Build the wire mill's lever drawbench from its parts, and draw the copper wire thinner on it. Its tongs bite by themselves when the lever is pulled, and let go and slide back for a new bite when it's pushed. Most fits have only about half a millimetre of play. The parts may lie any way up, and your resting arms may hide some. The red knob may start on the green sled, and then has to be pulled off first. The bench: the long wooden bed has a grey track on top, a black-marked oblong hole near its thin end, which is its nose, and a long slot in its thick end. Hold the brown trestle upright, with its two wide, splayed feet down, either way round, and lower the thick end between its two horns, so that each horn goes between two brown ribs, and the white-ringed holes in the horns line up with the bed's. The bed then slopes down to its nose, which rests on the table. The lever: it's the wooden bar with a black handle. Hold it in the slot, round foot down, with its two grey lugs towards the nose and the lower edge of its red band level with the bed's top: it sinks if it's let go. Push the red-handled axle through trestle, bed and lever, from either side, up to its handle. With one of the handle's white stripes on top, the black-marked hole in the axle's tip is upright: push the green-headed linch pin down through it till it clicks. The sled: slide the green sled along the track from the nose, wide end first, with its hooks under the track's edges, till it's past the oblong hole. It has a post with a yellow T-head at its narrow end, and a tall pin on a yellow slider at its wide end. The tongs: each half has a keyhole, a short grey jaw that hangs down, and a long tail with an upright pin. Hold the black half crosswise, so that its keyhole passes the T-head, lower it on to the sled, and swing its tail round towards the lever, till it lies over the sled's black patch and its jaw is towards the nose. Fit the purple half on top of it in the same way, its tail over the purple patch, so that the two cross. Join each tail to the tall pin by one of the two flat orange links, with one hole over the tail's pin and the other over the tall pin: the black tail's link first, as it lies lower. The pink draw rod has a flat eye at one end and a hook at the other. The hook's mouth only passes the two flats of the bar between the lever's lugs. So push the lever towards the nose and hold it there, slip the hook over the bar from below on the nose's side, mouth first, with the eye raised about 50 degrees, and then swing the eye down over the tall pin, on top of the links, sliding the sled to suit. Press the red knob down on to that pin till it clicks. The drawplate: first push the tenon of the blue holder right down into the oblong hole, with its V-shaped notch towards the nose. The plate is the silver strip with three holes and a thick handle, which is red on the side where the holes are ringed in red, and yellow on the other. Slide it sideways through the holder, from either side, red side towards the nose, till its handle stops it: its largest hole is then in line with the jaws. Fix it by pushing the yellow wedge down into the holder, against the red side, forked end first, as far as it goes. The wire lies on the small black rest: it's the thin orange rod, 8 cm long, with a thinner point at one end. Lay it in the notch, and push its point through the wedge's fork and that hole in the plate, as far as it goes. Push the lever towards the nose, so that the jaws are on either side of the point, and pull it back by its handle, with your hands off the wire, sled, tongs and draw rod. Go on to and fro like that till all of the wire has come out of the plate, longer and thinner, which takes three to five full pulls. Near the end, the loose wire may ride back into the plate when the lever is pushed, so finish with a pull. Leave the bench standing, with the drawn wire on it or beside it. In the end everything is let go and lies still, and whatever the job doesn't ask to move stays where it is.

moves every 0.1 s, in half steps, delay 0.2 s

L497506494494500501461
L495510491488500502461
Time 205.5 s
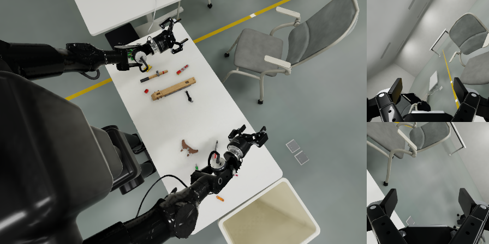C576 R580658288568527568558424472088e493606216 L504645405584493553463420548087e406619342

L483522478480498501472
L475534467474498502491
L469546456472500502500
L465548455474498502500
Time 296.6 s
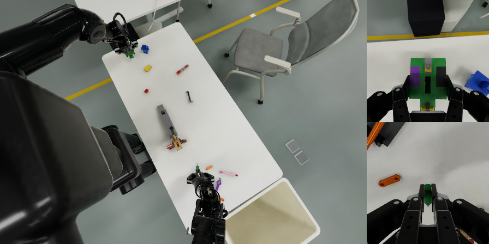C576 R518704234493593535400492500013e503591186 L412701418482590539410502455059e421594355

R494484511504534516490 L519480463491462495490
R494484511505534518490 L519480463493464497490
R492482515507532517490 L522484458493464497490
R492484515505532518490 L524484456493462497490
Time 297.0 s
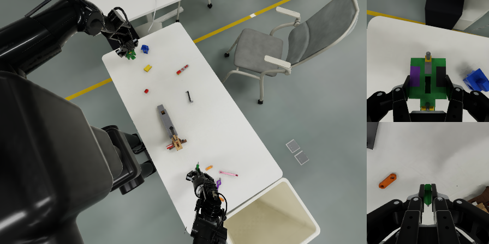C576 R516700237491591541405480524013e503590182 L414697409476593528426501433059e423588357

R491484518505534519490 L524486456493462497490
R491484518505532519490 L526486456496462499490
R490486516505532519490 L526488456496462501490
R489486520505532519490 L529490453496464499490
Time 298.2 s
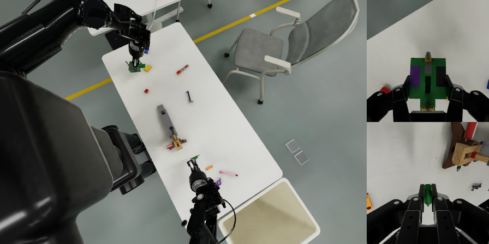C576 R510691250488581557456444570013e499592176 L429691381468595496499496400059e429583355

R491494518502518514490 L514498474500476500490
R489494518502516516490 L516498473498478500490
R492496511501508510490 L510498484498488500490
R495498509501508506490 L511500490500490500490
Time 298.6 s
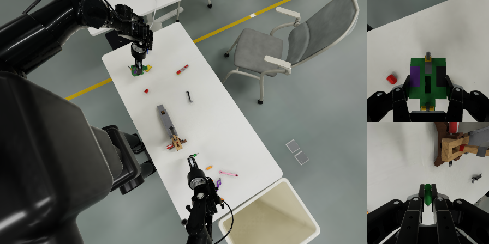C576 R508689253488579560472439574013e498593176 L433691375469595491516496401059e429582355

R494496511503510508490 L508500487500486500490
R492496511503508510490 L508500485500488500490
R493498509501508508490 L504500487500488500490
R495498509501508506490 L506500489500488500490
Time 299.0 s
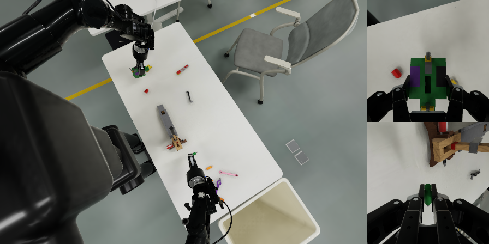C576 R507688255487577563483436575013e498594176 L435690372470595487527495404059e429583354

R494498511501508508490 L506498489498488500490
R495498509501506506490 L507500491498492500490
R497500507 L503502495
hold
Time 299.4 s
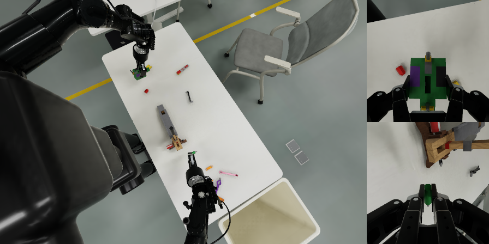C576 R506687257487576564490435575013e497595176 L437690369471594484534495406059e429583355

hold
hold
hold
hold
hold
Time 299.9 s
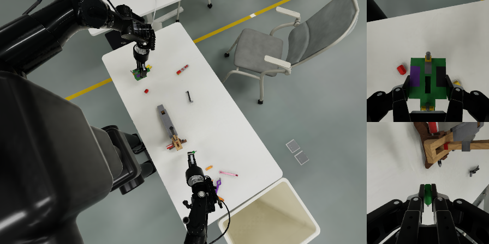C576 R506688257487576564491435575013e497595176 L437690369471594484535495406059e429583354

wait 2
R496496511502512512490 L509498482500484502490
R489492522503524522490 L519498465500466502490
R483492525504528526490 L524500458498462500490
R482494525504526528490 L521500463498462500490
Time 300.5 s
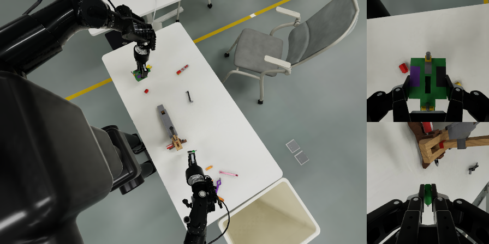C576 R506687259487575565499434575013e497596176 L439690366472594482543495410059e429583354

R483496525504524528490 L519502465498462502490
R485496524504526526490 L519502465496464503490e511498492
R485496522504526526490 L521502464496464503490e513498492
R483498523504524528490 L525502468498464502490
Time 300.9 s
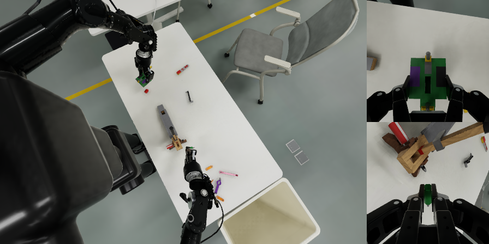C576 R504685265487570570527434570013e496598176 L444690358478594472567494426059e429583355

R485498522504524528490 L524504468496464501490
R487500522504524528490 L522506468496464501490
R487502520504524530490 L519508467494464501490
R487502520502524530490 L517508467494464503490
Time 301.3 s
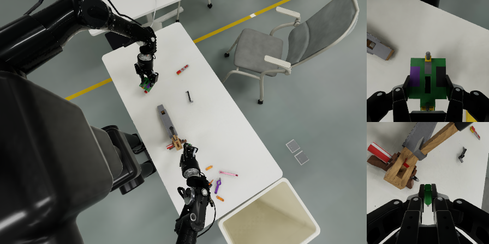C576 R501684269487565575552440561013e494601177 L450691351486593465585493447059e430583354

R487504518502522530490 L516508471494462503490
R489504518504522530490 L518508469492462501490
R490506514504522530490 L516510471490462501490
R488506514502522530490 L514512472490464503490
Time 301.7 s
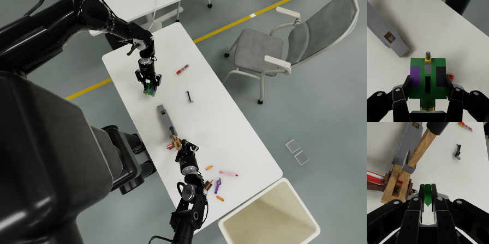C576 R500684274487560579574453548013e491605179 L455692344496591458596492473059e429584354

R490506514502520530490 L514514474490464503490
R492508511504518530490 L514514472488464504490
R493508509504516526490 L510516472486464504490
R493508507502516524490 L510516474486466504490
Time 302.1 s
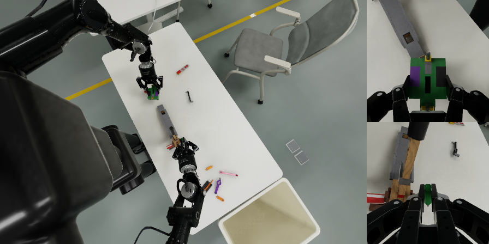C576 R499685276487556582588468536013e489608180 L459694339506588452600492497059e428587355

R495506507501514522490 L509518478488470504490
R495508505501510520490 L507516481488474504490
R496506503501506510490 L502510488492486501490
R498504502501506508490 L501510492494488501490
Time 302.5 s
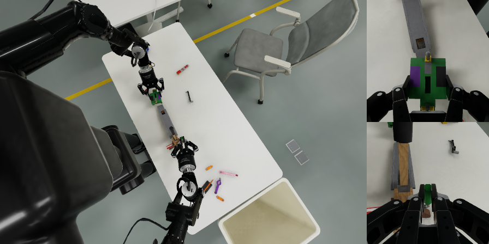C576 R498686278487552585596486524013e487611182 L463697333517582446597495524059e425592355

R498504502501506510490 L504510489494486501490
R498502502501504508490 L502510490494488503490
R498502500501504506490 L503508491494490503490e507510491
R498502500501504508490 L505508491494488503490e507510491
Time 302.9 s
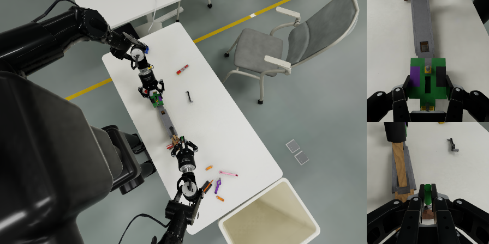C576 R498687278487550586598492519013e486613183 L463699331522580444594497534059e423595354

R498504500501502506490 L503506491496492501490
Re509494505 L501506496496494501490
R498500502500502502490e511492504 L501506496496492501490
L501504494496494501490
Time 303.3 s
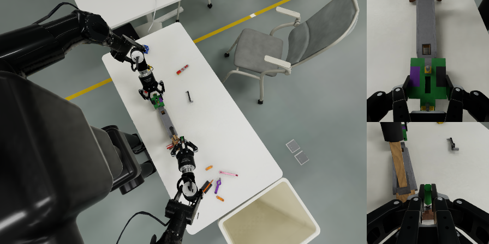C576 R497688278487549586598497517013e485613183 L464700329525578442592500540059e424596353

L501504496
hold
hold
hold
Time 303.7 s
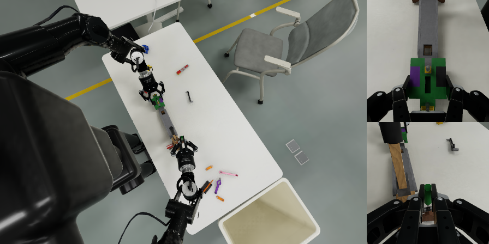C576 R498688279487549586599497517013e486613184 L465701329527577442590501543059e423598353

hold
hold
R500502502498500500490
R500504502496498499490
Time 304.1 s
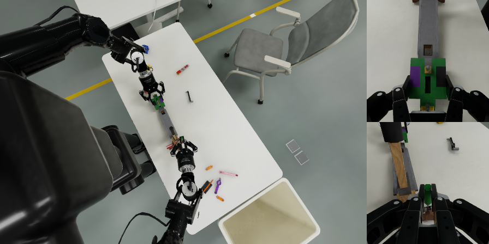C576 R497688278487549586599497516013e486612184 L465701329527577442590501543059e423598352

R500506502
R500506500
R498508500
R496508501
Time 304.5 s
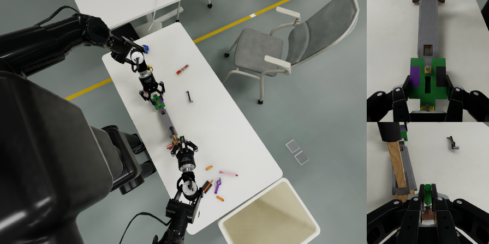C576 R498688279487550585598497517013e487612184 L465701329527577442590501543059e423598352

R496508501
R498508498
R498510498
R498512498
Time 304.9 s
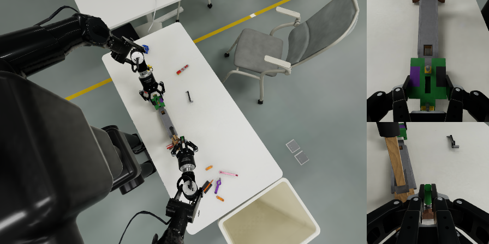C576 R498689279487550585598497517013e487613185 L465701329527577442590501543059e423598352

R498514498
R500512498
R500510498e506498511
R500508498e507496509
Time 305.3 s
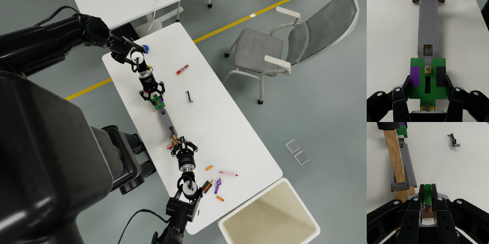C576 R498691278487550585598497517013e486613186 L465701329527577442590501543059e423598352

R500508500
R500508500
R500506500
R500506500
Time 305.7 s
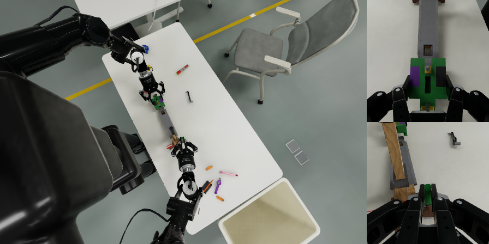C576 R498692278487550585598497517013e487613187 L465701329527577442590501543059e423598352

R500506498
R502506498
R502506498
R502506498
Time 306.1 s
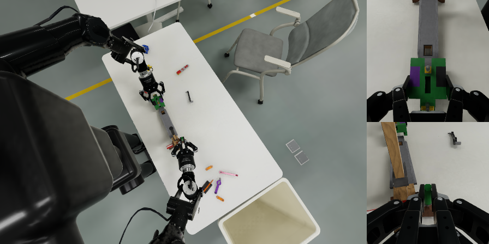C576 R498693278486550586598497518013e487614188 L465701329527577442590501543059e423598352

R502506498
R501506496
R501506496
R501504496
R502504498
R502504498
R501506496
R501508496
R501508496
R501510496
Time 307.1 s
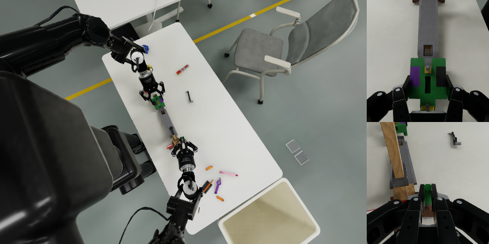C576 R498693278486550586598497518013e487614188 L465701329527577442590501543059e423598352

R501510496
R501510494
R501510494
R501510494
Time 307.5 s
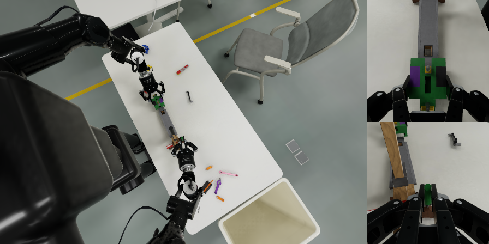C576 R498693279486549586598497518013e487614189 L465701329527577442590501543059e423598352

R501510494
R501510494
R501510494
R501510494
R501510494
R503510493
R503510491
R501510492
R501510494
R502504498498502500514
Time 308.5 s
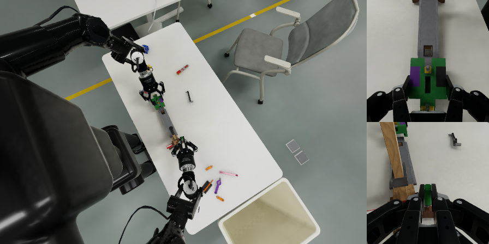C576 R498693279486549586598497518013e486614189 L465701329527577442590501543059e423598352

R500498500500500500512
R500498500500498500509
hold
R504490485
R504482471
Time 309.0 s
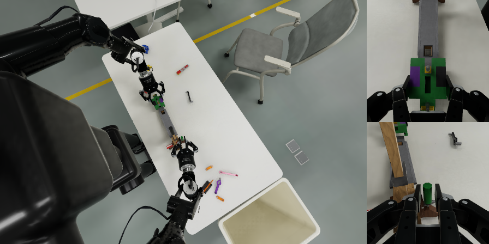C576 R498693278486550586598497518023e487614188 L465701329527577442590501543059e423598352

R508480460
R508480460
R506488475
R502496490
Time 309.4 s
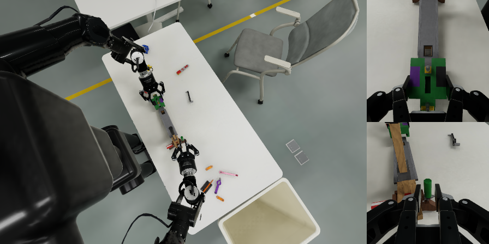C576 R499689273485549586598497519023e488611184 L465701329527577442590501543059e423598352

hold
hold
hold
hold
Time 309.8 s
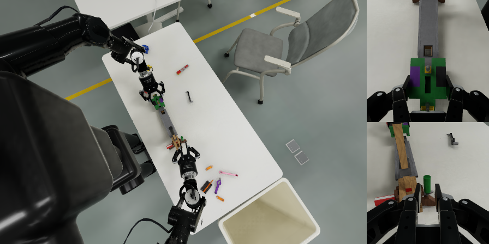C576 R499688271486549586598496518023e488610181 L465701329527577442590501543059e423598352

R497486496496496501531
R495474493494490501531
R495470481490484498520
R489474469486480498500
R488508472484476498500
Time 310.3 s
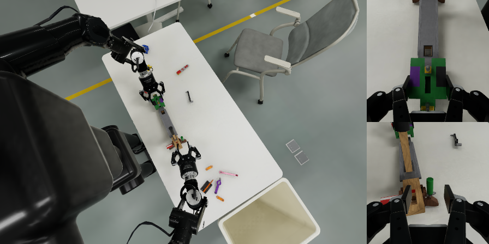C576 R498686271483551584598498522050e489608179 L465701329527577442590501543059e423598352

R491536479486478498500e522494537
R488544490490482500500e519502548
R494524499494488499500
R494516513498494498500
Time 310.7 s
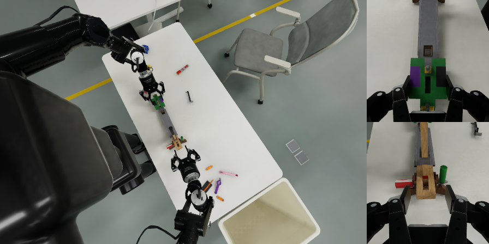C576 R495688264471560574593501536054e494603180 L465701329527577442590501543059e423598352

R493516519
R489516520
R490512516
R493508509e509496519
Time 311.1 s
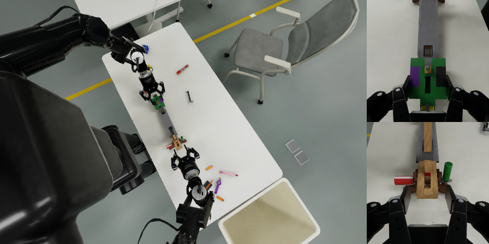C576 R494692266468562571591501541054e495605186 L465701329527577442590501543059e423598352

R495508507e511494519
R498506510
R496506515
R494508513
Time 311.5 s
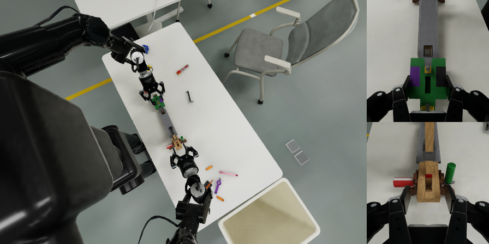C576 R493694268467562571591501541054e495605189 L465701329527577442590501543059e423598352

R495506509
R495504505
R496502503e505496509
Re505496507
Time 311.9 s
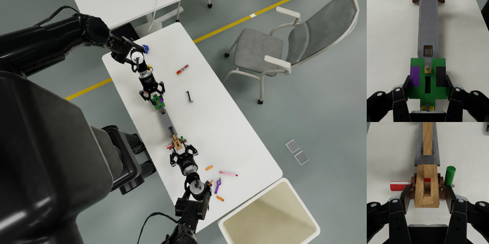C576 R492695270467562571591501541054e495606191 L465701329527577442590501543059e423598352

hold
hold
R498502500500500500475 L499504496
R500502498500500500475 L499508494
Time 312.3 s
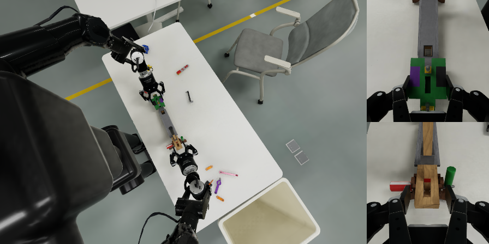C576 R492695270467562571591501541054e496606192 L465701329527577442590501543059e423598352

R500502498500500500484 L499512496
R500500500500500500495 L502512498
R500500500500500500495 L502512498
R500500500500500500494 L502512498502498500490
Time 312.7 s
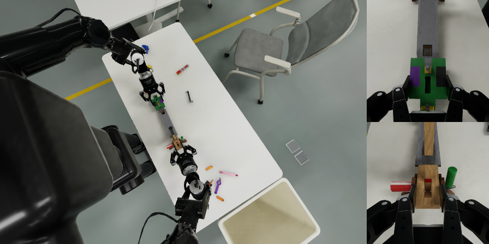C576 R492696270467562571591501541035e496606192 L465702328527577442590501543059e423600352

R500500500500500500504e507492509 L500508500
Re507492509 L498504498
hold
hold
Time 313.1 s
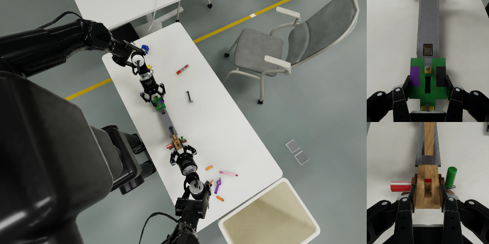C576 R492696270468562572591501540035e496605193 L465704328528577443590500544059e423601351

hold
hold
hold
hold
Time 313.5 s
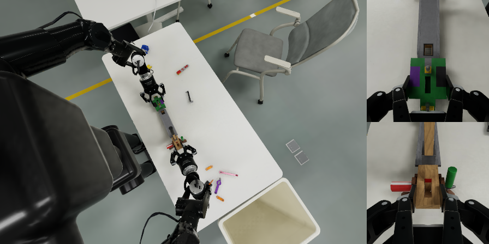C576 R492696270467562571591501541035e496605193 L465704328528577443590500544059e423601351

L500502500
L500502498
L501502496
L501502496
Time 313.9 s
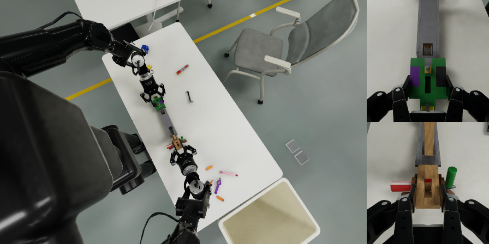C576 R492696270467562571591501541035e497605193 L465704328528577443590500544059e423601350

L505500493
L507500491
L506498489
L506498489
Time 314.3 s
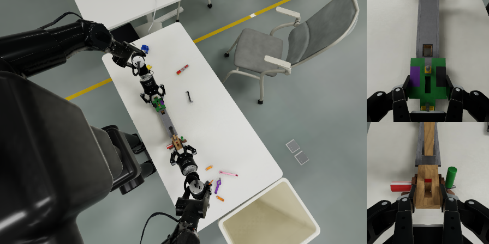C576 R492696270467562571591501541035e497605193 L465705327528577443590500544059e424601350

L506496489
L506496489
L506496487e515492494
L506496487e517494493
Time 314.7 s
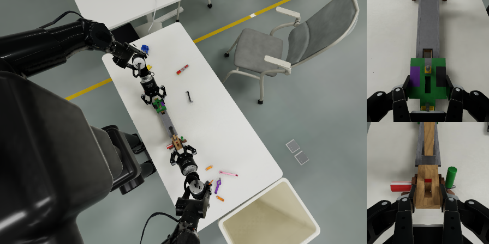C576 R492696270467562571591501541035e497605193 L466705325528577443590500544059e424601350

L508496485
L508496483
L504496489
L503498495
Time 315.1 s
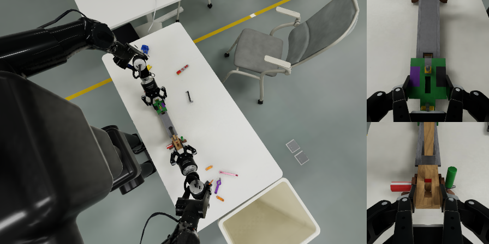C576 R492696270467562571591501541035e497605193 L467704323528578443590500544059e427599350

hold
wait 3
L503498491
L506496485
L507494481
